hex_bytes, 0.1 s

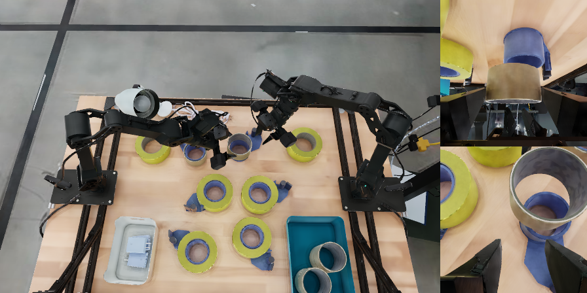R 140 904 450, -44 84 -30, -58 -1 82, 36. L 37 931 431, 76 64 9, -13 1 99, 77. Camera 1040, 0 91 42, 100 0 0

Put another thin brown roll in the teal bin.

83779B8018367EC7C68DA7F979E8098038187F38BF
